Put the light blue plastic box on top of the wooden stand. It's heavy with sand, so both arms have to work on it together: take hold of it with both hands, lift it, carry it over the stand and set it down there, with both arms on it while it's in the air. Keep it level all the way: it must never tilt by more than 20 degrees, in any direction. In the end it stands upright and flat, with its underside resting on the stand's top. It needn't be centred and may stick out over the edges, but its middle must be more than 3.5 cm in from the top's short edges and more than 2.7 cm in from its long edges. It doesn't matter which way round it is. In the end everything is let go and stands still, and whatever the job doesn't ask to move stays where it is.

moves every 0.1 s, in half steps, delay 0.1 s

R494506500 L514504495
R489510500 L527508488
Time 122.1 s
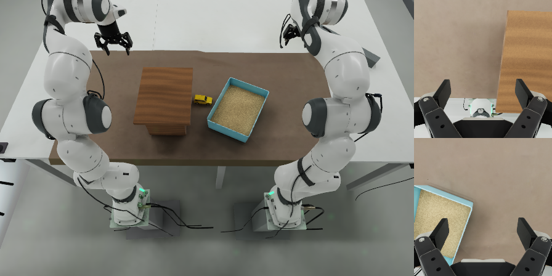C563 R600697475494599510599507492088e600650351 L396697458500600491600501503088e397650347

R480520500500496500495 L553516477500498500495
R472528500500494500495 L574520467500494500495
R466534502500492500493 L588522459503490500493
R465536504501488499500 L593522452504486499500
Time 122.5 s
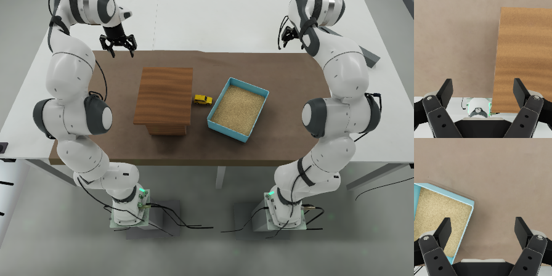C563 R597700475494599509600507494082e600650351 L402700456499599490600501503083e397649346

R466536505501484499495 L591520448506482497495
R467534504501480499500 L590520443506480497500
R470534504501478499495 L587522443506478497495
R472534505501474499500 L589524445506476497500
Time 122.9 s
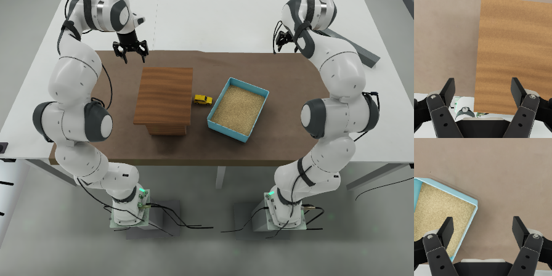C563 R591705474493600507600507502077e599650351 L417703451499600491599502511077e399648340

R470536507503472500500 L589524445506472497495
R469536508501470499500 L590524446507470496500
R467536507501468499500 L590524446507468496495
R466536505501466499500 L587522446507468496500
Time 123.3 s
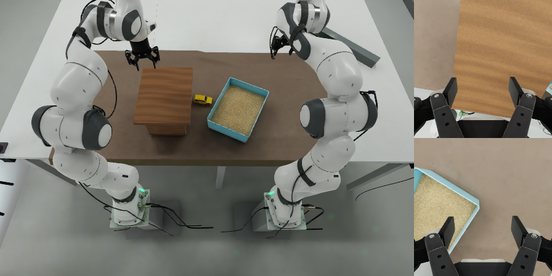C563 R587710474493600505599506514075e598651351 L429707446500600493597502522073e400648335

R467536507501464499493 L587522446507466496500
R467536507500464500493 L586522448506466494500
R467536507500462500491 L587522446506464494495
R469538508500460500500 L587524446506462497495
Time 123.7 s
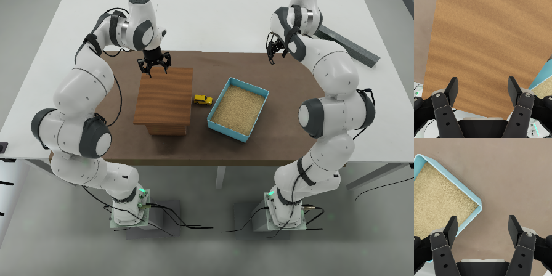C563 R582715474493600502594506533068e597651353 L443711439502600495592500539071e402647330

R469538508500462500500 L584522449506462497495
R469538508500462500500 L584522449507462496500
R469536508501462499500 L584520449507462496500
R467536507501460499495 L581520449506462494495
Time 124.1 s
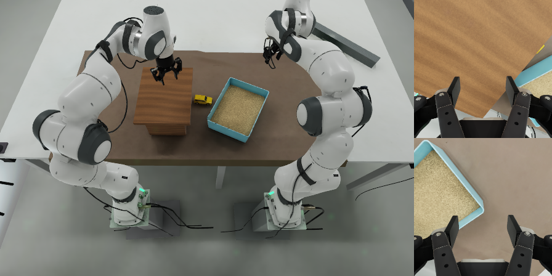C563 R577721474493600499586507550066e597652355 L457715434502600498584499555065e403647328

R467536507501460499495 L583520448506462494495
R470538507501460499493 L581522449506464494493
R473538507501462499500 L581522449506464497500
R474538508500462497495 L581522449506464497495
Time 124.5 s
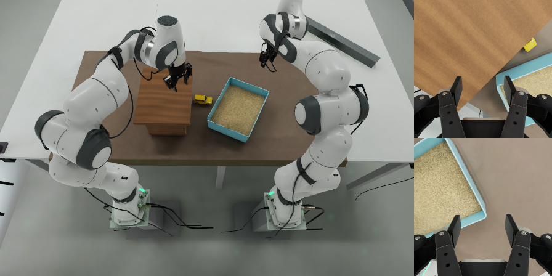C563 R572725474492600497576508564060e596653357 L468718429503600500574498567060e404647326

R474538508500464497500 L583522450506466497500
R474538508501464496495 L583524453504468496495
R473538509501466496500 L583528456504468496500
R473540509503468497500 L583532459504470496500
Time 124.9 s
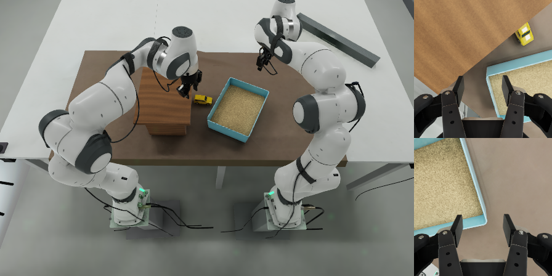C563 R568731474494600494563509578054e595654360 L482722421503600504561495579054e406647325

R474540508503470497500 L583536462503472497500
R477540508503472497500 L584540463503474497500
R477540508501474496500 L583540467501476499500
R477540508500476497500 L583544470503480500500
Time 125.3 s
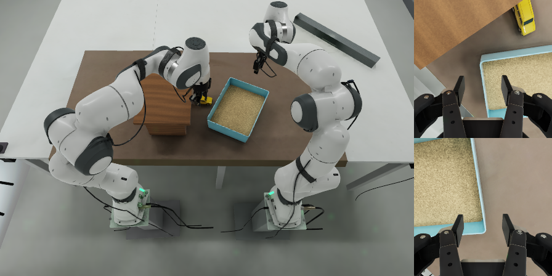C563 R563737474495600493552509585054e593656362 L494727415504600505551494586054e408648326

R477542508501478499500 L580546473504482501500
R477542508503482497500 L580548476504486501500
R479542510503486497500 L580548479504488501500
R479542507503490497500 L578550480503492500500
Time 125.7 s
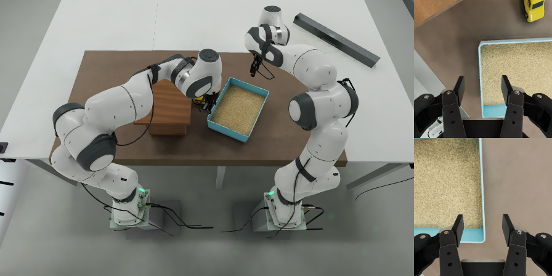C563 R560742474495600491545510589054e593657364 L504733410504600506545493589054e410648330

R479542507503492497500 L578552480501494501500
R482544507504494499500 L574558484
R484542507504496499500 L567558488
R490534507 L554548495
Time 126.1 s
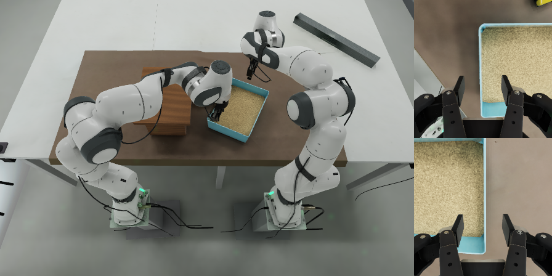C563 R556748474496600491543510590054e592658366 L514742405503600506543493590054e413649336

R493528507 L542544498
R496524507 L532536502
R496520507 L527532502
R497520506 L524526502
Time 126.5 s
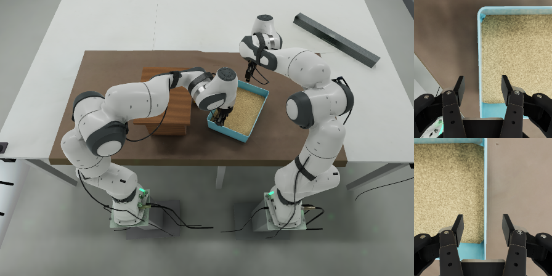C563 R555752474496599491542510590054e591658367 L519749404503600505543494590054e416651342

R497516506 L521522502
R497516506 L517520503
R498514507 L513518504
R498514507 L513520504
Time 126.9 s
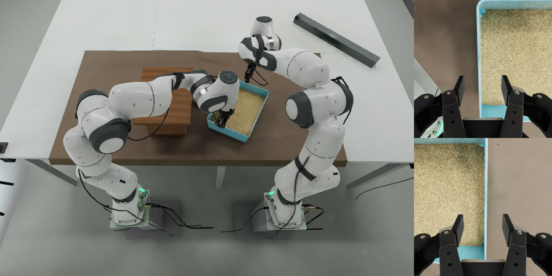C563 R554753474495599491542510590054e591659368 L520753403503600505543494590054e417652345

R498514507 L510520504
R500514506 L508518503
R500510506 L507514504
R500508506 L506508503506498500500
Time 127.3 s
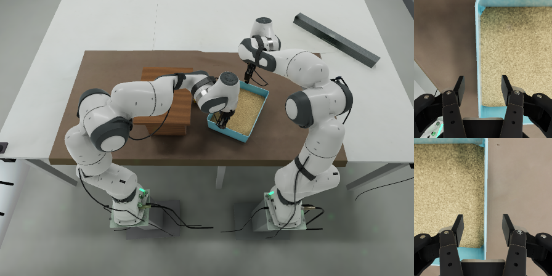C563 R554755474495599491542510590054e591659368 L521755404503600504543495590054e418653346

R501506507 L504506504506498500500
R501506507 L503504503506498500500
R501506507 L503504503506498500500
R499504504 L501504501
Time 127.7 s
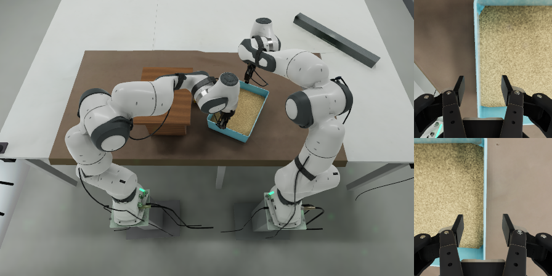C563 R554755474496600492541509591054e591659368 L522755404504600505542494590054e418653346

R497504503
hold
hold
hold
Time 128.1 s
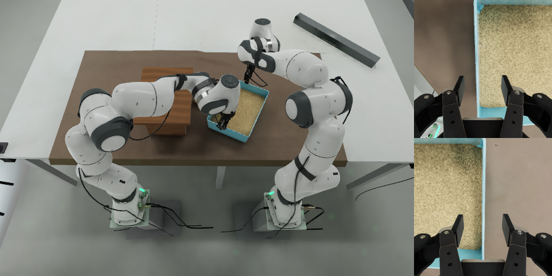C563 R554756474497600493541508591054e591659368 L522756404504600507542492590054e418653346

hold
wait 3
R503516500 L501516499
R504532499 L503532497
R506556497 L503556497
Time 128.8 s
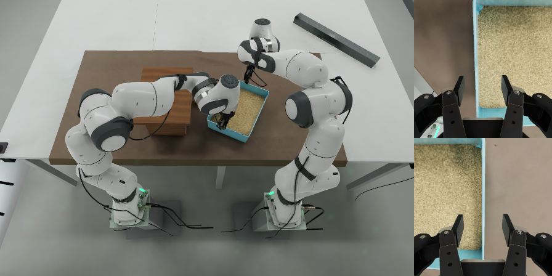C563 R554757475497600493542508591054e591659369 L522757404504600508542492590054e419653347

R506574497 L506576497
R506578497 L506580497
R507574499 L507578499
R506554500 L506560500
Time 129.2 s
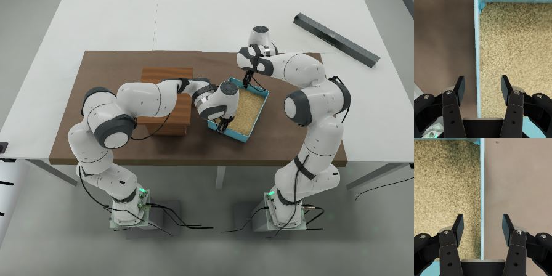C563 R554767474497600493541508591054e590661370 L522766404503600508542491590054e420654350

R506536500 L506542500
R507516502500500500460 L504522501499498501460
R507504502500500500460 L504508501500498500460
R508498500500500500460 L504500501500498500460
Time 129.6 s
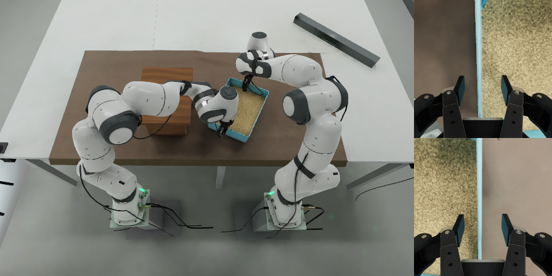C563 R554773474496600492541508591036e590662373 L522773403503600507542492590038e422656353

R508498500500500500464 L503498503500498500463
R508498500500500500478 L503498503500500500479
R507498502501500499489 L503498503500500500486
R510496507503502500495 L504496507501500499495
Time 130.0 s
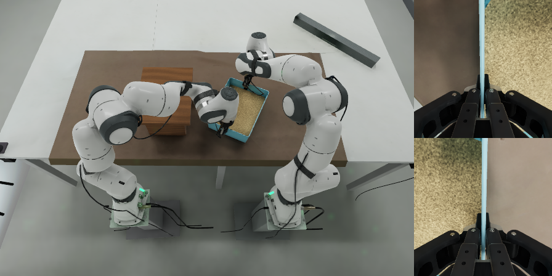C563 R553773473497600492541509591005e590662373 L522773403503600507542493590005e422656353

R510496507503502500495 L504498507501500499495
R510496507503502500495 L504498507501500499495
R510496507 L504498507
R510496507 L504498507
R510496507 L504498507
R510496507 L504498507
R511482506 L506484509
R510468504 L506470509
R510452504 L506452509
R508436503 L505436511
R508420503 L505420511
R508406503 L505406511
R508400503 L507400510
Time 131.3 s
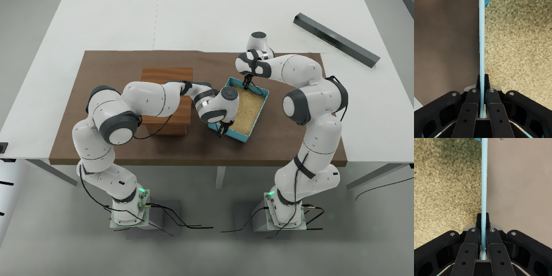C563 R553773473497600492541509591005e590662373 L522772403502600507542493590005e422656353

R508394503 L507396510
R507396502 L508400509
R507398502 L508404506
R504400501 L508408506
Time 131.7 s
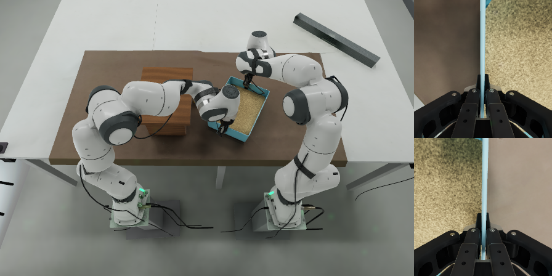C563 R554772473497600491542509590005e590662373 L521771403501600507542493590005e422656353

R504402501 L508408506500498494495
R504402501 L508410506500498494495
R504402501 L511410506500498494495
R503408503 L508416506500500494495
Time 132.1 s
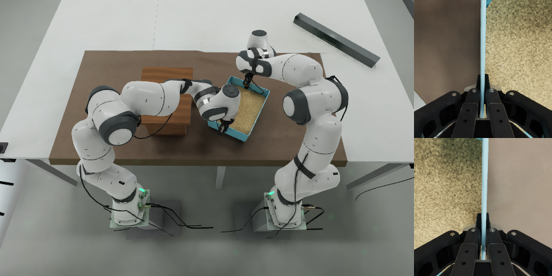C563 R554769474497599490542510590005e590662372 L522768403501600506542494591005e421655352

R503424500 L507432504
R500450497 L503458503
R497476494 L501480501
R496492496 L501494501
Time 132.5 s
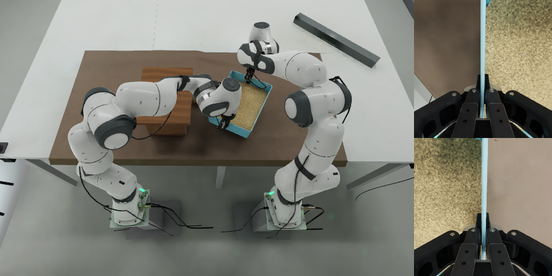C563 R555760474498600492542508590005e591660369 L523760404502600507542492590005e420654349

R497502497
R496502499
L501502504
R496500501 L503502506
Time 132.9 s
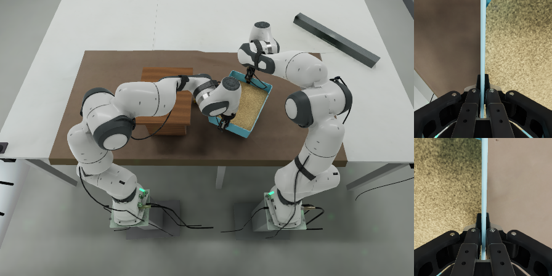C563 R555759474497600492542508590005e591659368 L522759403503600506542493590005e419654348

L503502506
L501502504
L503502503
L503502503
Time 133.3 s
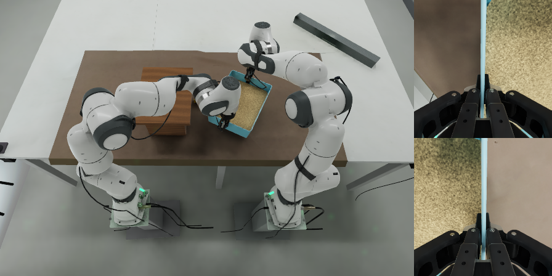C563 R555760474497600493543508590005e591659368 L522759404503600506542493591005e419654348

L504502501
R500486497 L504490501
R500474497 L504478501
R500452497 L503454503
R501432496 L503432503
R501410496 L499408504
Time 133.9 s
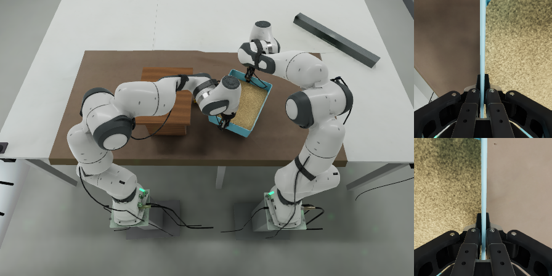C563 R555757474496600494542507591005e591659367 L523757404503600506542493591006e419653347

R500396494 L496392504
R497390497 L493386504
R496390499 L491386506
R492396500 L486390508
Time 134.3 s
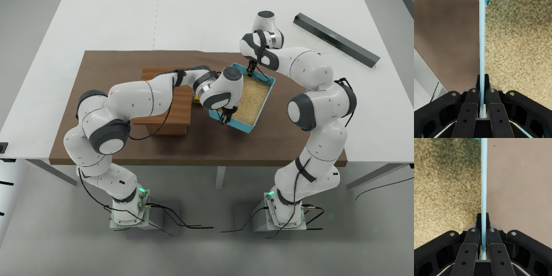C563 R555743474496600495542506591005e591656364 L523744403504600506542493590006e418652343

R487400501 L481392510
R480406503494502500495 L467398512503502500494
R474410505494506500495 L459402515503504500494
R466418505496510499495 L440410519503506500494
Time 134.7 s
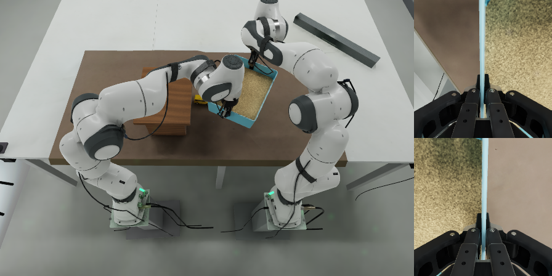C563 R554728472496600494541507591005e591655362 L522729402504600506543493590006e415650338

R459426504496514499495 L429416521501510501494
R452440502496518499495 L415430524503512503494
R446450502496520499495 L406442527503514503494
R445466501496524499495 L398458529503516500494
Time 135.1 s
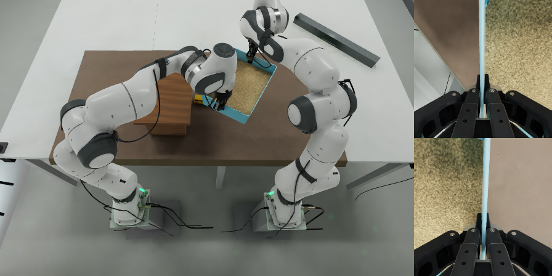C563 R550717471496600494545507589005e590655361 L513718402504600505548493587006e411648331

R443478499496526499495 L392472532503518500494
R441490496496528499495 L389484535503520500494
R441496496496528499495 L388490536503520500494
R442500492496530499495 L388494536504522499494
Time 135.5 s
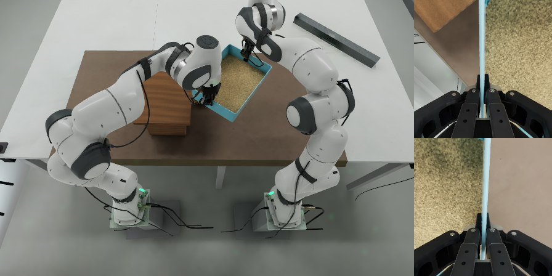C563 R543713468496600495556507583005e589655361 L498713405504600504559494581006e406648321

R442502489496530501495 L389496538504522499494
R444502488496532501495 L390498536504522499494
R445502484497532500495 L393498536504524499494
R445502481497534500495 L396496536504524499494
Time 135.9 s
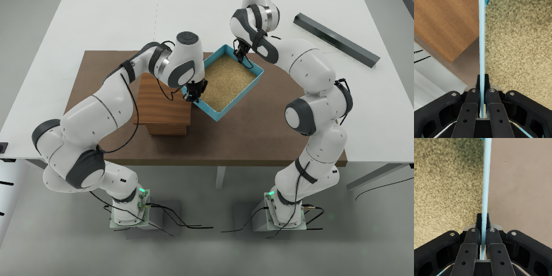C563 R537712466495600495565508576005e588655360 L485713408505600504568494573006e403648315

R447502479499534499495 L399496537504524499494
R447502476500534500495 L399496537504526499494
R445502475500536500495 L400494538501526499494
R445504472500536500495 L400494538503526500494
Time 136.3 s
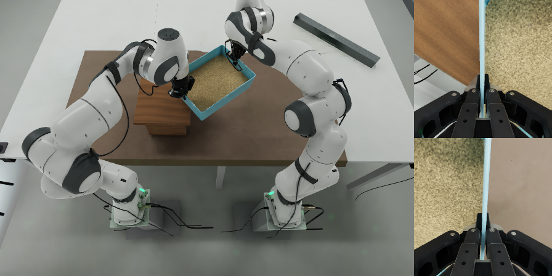C563 R529712461494600495576508564005e586654358 L469713413506600504579493561006e399648310

R444504471500536500495 L402494539503526500495
R441504471500536500495 L400496541503526500495
R438504471501536501495 L402496542504526501495
R433504471501536501495 L400494544503526503495
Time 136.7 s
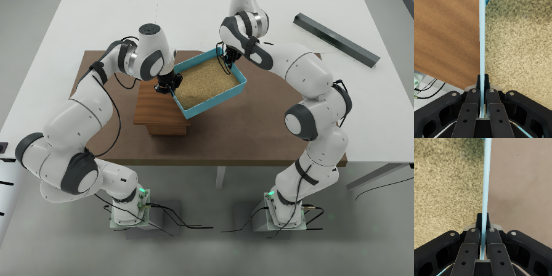C563 R524712456494600495585508553005e586653355 L457713417508600502587492549005e397648309

R430504471501536501495 L399494545504526504495
R430504471501536501495 L400492546506528506495
R424504470500536503495 L402492548506528506495
R423504472500536503495 L402492548506528506495
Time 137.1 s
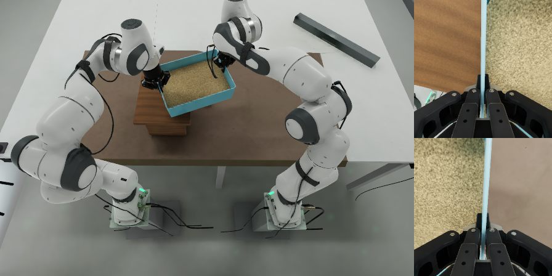C563 R515712450494600497592507539005e585652352 L443714422510599501593490536005e395648309

R423506472500536503495 L403492549504528507495
R420506475499536501495 L404492551504528507495
R417506477499538501495 L404494551504528510495
R414508480500536500495 L406494552503528509495
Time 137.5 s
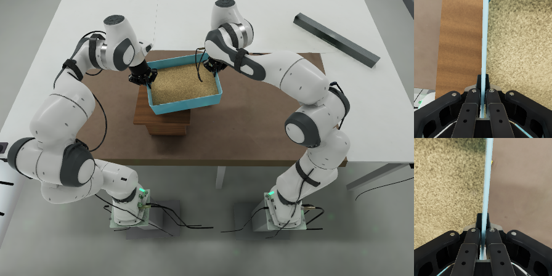C563 R504712442493600498597508523005e583652350 L427714427512599501597488519005e393648310

R410510487501536501495 L404494554501526510495
R405518494501534501495 L403502555501524510495
R402526503503532500495 L402508554500522511495
R412544513503526500495 L414528547500516511495
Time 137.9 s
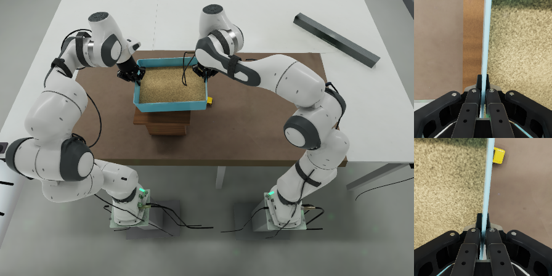C563 R494712435492600498599508510005e581652349 L416714431513599501599487507005e392648312

R422558523501520499495 L424544543500512511495
R444566534501514499495 L448552536500506511495
R464568540501510499495 L467556532501502510495
R478564541501508499495 L481550527503500511495
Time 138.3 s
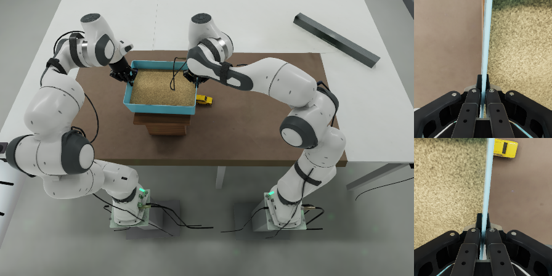C563 R485718432491600499600509503005e578653351 L407719434512599499599488500005e391648315

R485558537503508497495 L488542520503500511495
R485552531503506497495 L488538514501500510495
R485554528503506497495 L490542513501500510495
R485558525500506497495 L489546511501500510495
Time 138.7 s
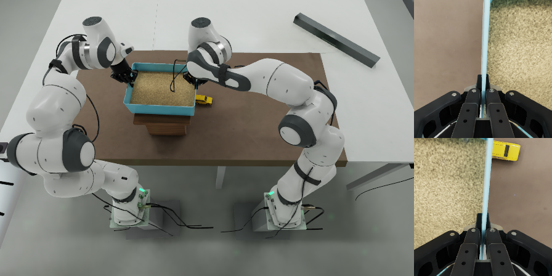C563 R484722434491600499600509502005e577654352 L406723435512599500599488499005e391647316

R485554522500506497495 L490542510500500508495
R487556518499504496495 L490542507498500510495
R487562518499504496495 L491548506498500510495
R487568518499504496495 L491552506498500510495
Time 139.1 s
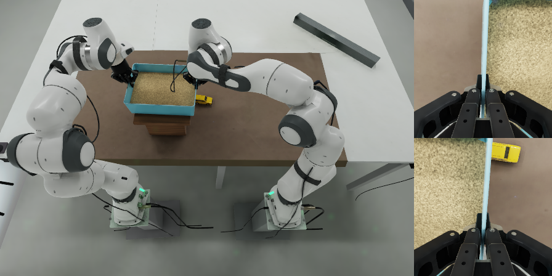C563 R484723434490600500600510502005e578654352 L406723436512599501599488499005e391647316

R487574518499504496495 L491556506498500510495
R487574518499504496495 L491556506498500510495
R487572518499504496495 L491556506498500510495
R487572518499504496495 L491556506498500510495
R487572518499504496495 L491556506498500510495
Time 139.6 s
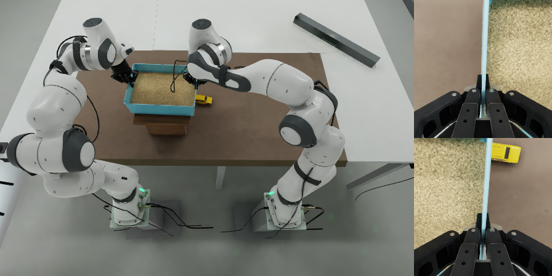C563 R484723434490600500599510502005e578654352 L406724436512599501599488499005e391647316

R487572518499504496495 L491556506498500510495
R487572518497504494495 L491556506498500510495
R487572518497504494495 L491554506497500508495
R487570518497504494495 L491554506497500508495
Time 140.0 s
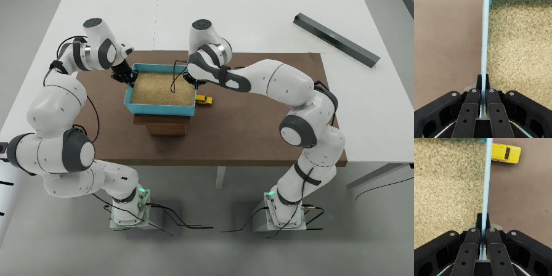C563 R484723434490599501599510502005e578654351 L406724436512599501599488499005e391647316

R487572518497504494495 L491554506497500508495
R490564513497504494540 L493546504497500508540
R496556507497504494540 L496536501497500508540
R497542503497504494540 L497524500497500508540
R507530499496506493540 L499514490494500508540
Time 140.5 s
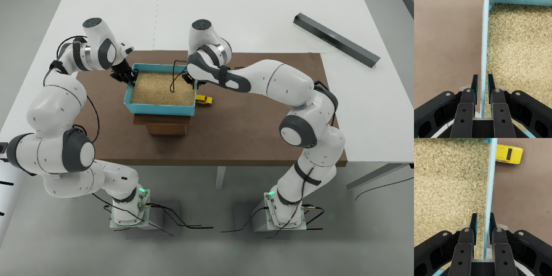C563 R483723434489599502599511503030e578653351 L406723438512599503599488499030e391647316

R511508503496506493531 L499496484491500508530
R513490504494506491519 L499482482490500510517
R511474506492506491507 L499470479487500510500
R508466509492506491500 L499464479487500510500
